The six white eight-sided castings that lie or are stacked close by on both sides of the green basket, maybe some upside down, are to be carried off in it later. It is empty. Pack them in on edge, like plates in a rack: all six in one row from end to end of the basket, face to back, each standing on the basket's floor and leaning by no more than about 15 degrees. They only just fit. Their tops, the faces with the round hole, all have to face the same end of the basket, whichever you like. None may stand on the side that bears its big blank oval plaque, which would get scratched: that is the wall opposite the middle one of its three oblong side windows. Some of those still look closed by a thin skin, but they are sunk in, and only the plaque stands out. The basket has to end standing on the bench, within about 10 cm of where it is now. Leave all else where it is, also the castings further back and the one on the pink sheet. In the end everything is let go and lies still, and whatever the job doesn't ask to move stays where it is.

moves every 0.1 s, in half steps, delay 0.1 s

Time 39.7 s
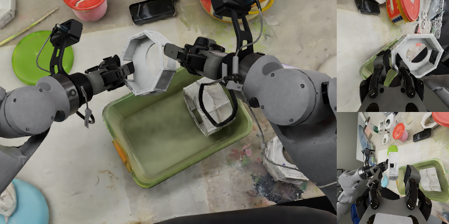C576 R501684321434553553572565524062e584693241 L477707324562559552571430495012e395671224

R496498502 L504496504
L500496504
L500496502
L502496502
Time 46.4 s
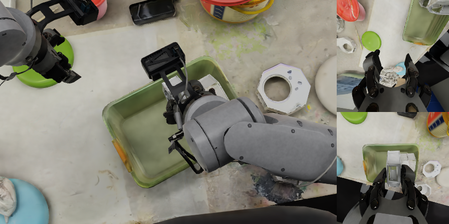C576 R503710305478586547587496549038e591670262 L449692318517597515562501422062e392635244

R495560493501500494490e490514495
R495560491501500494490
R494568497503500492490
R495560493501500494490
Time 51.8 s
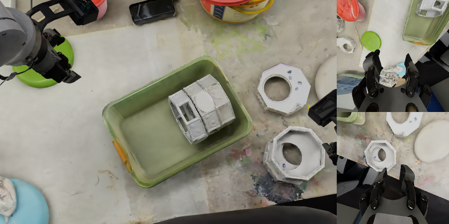C576 R583727287478593528579499562035e638635215 L449692318517597515562501422062e392635244

R508504497
R504502498
hold
hold
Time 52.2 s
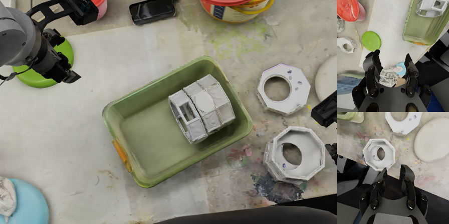C576 R584727287478594528579500562035e638636215 L449692318517597515562501422062e392635244

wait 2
R496514504
R491528511
R480548520
R475560528 Le498472502
R476550522 Le498466502
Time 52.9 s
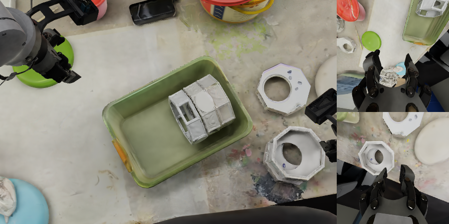C576 R582736291479594528579499562035e636642218 L450692317518597514562500422062e392634244

R483544512 L496498504
R489546509
R492542503
R494532499 Le498472500
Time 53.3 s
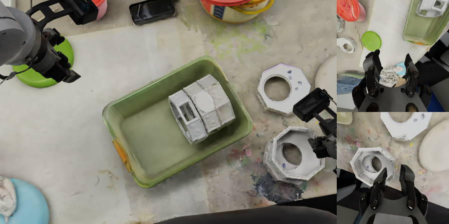C576 R580744293479594528579500562035e634649222 L449692318517597515562501422062e392631244

R496516500500500502466 Le498472500
R496506500500500502466 L494500499
R498500502500500500479
R498500502500500500488
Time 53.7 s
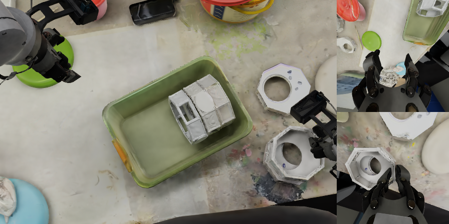C576 R580747293478594527579500562012e634651222 L449692318517597515562501422062e392629244

R498500502500500500489
R498500502500500500489
R496480502 L513498495506508499500
R496460502 L523498492510514497500
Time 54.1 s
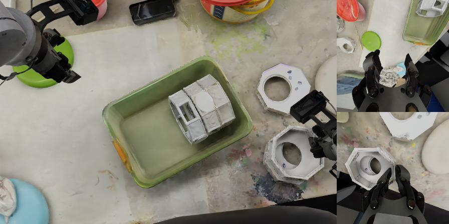C576 R580746293478594527579501562012e634651222 L449692318518597516561501421062e392629244

R489436511501496506490 L534498485514518497500
R484428515501494512490 L538498484516520498500
R484430517501494512490 L538498484515522495500
R478434520501494512490 L536498484515520495500
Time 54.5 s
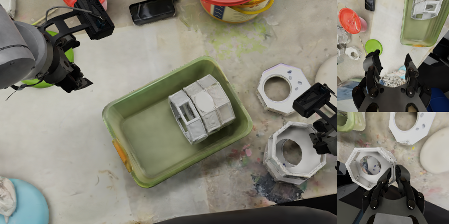C576 R576734294471593524576507564012e635647221 L457691315523594524549510413062e389629241

R468434523501494514490 L536498484517520496500
R463434524500492516490 L538498482517522496500
R453446529500492518490 L536498484515522495500
R446456535500492518490 L538498484515520495500
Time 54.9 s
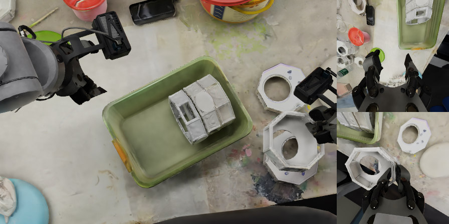C576 R569722298459589521572517568012e635647223 L464690312531590531536519409062e388630239

R440462532500492518490 L538498484515520495500
R438468534500492516490 L538498482515522495500
R434474536498492516490e470552537 L538496484517520496500
R430474537498492518490e466554539 L538498484517520496500
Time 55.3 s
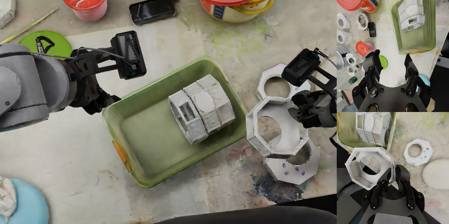C576 R559717303450585518566524571012e631652229 L471690309538586536525528407062e387631238

R428478535500494520490 L538498482515522495500
R430482533500494518490 L536498482514522497500
R430482533498492516490 L538500482514520497500
R428482535498492516490 L538500480515520495500
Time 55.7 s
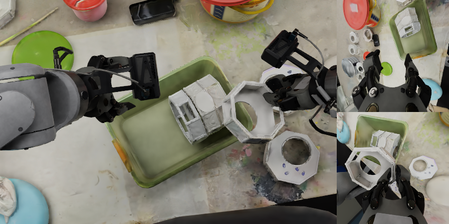C576 R544713310438577513558534574012e623662238 L480689306546579540510540409062e386633237

R428482535498492518490 L538502480515522495500
R430484533498492518490 L536502482515522495500
R430484533498492516490 L536502482515520495500e502522498
R428482533498492516490 L538500480514520497500e502524500
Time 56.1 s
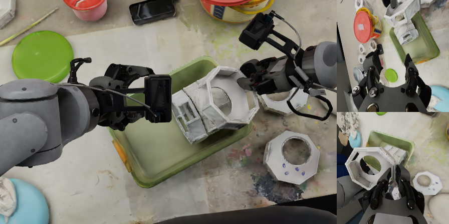C576 R532711316430570509550540576012e615667245 L486688303554573541499549413062e386635236

R428482533498492516490 L542498480515522495500
R434484532498494516490e442522536 L534498485511518495500
R441484526499494514490e447518529 L519502490506510499500
R452486521499496512490 L513502491504506498500
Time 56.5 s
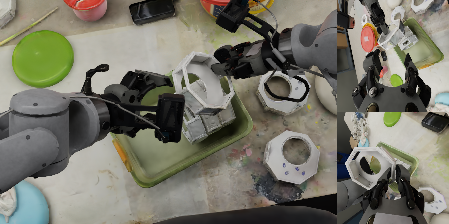C576 R519709323422563504542546578012e605671253 L493688301561568540490557419062e387638236

R460488518499496510490 L513502491504506498500
R468488517499496508490 L509502495504506500500
R481490510 L507502495
R485492507500500504490 L502502496511514507500
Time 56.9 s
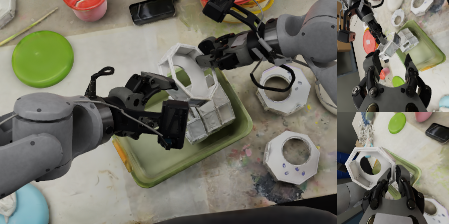C576 R512708326419558502537549579012e598672257 L495688300563566540488560421062e387638237

R485494507500498504490 L502502498521524512500
R483494508 L500502500521522512500
R485494509500498504490 L500502500517518512500
R487494507 L500502498517518512500
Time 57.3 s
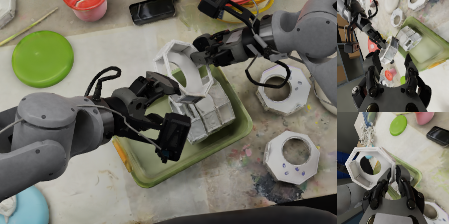C576 R509707327417556500535551579012e596672259 L495688300564566540470569434062e387638237

R487494505 L500500498517518510500
R487494505502498504490 L500502498515518510500
R491496505 L498502500511512507500
R496496504 L498502500536536522500
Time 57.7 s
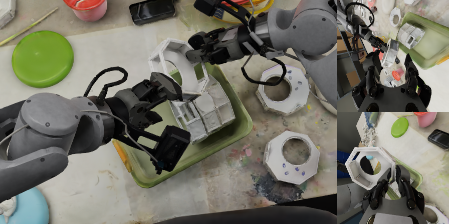C576 R507707328416555500533551579012e594672259 L495688299564565540460573445062e387636237

R496494502 L500502498562564538500
R498494502 L498502498540542526500
R498494502 L498502498509510507500e500504500
R498494502 Le500512498
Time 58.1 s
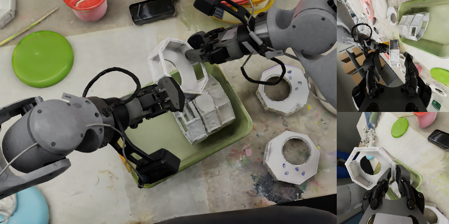C576 R507707328416554500533551579012e594672260 L495688300565565540436575481062e387634238

R498496502
hold
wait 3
Le503470508
Le507442513
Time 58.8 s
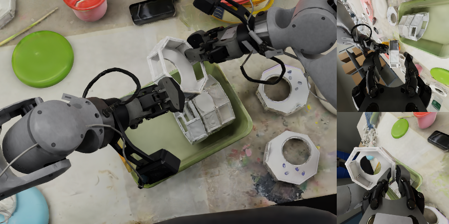C576 R507706329416554500533551579012e593672260 L495688300565565540437575481062e387634238

Le510430517
Le517424516
L498498504e520418516
L495496508e525414515
